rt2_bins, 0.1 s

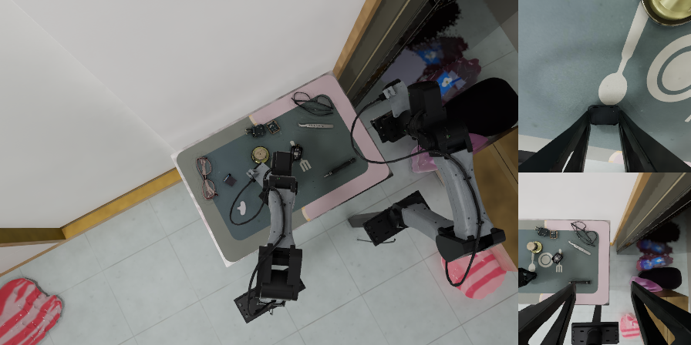R 275 -273 250, 47 1 -88, 0 -100 -1, 75. L 255 58 13, 2 1 -100, 27 -96 0, 40. Camera 193 158 1288, 11 -7 -99, -50 -86 0

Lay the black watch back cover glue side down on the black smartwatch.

0 128 134 126 134 121 133 60 128 128 128 128 128 128 159
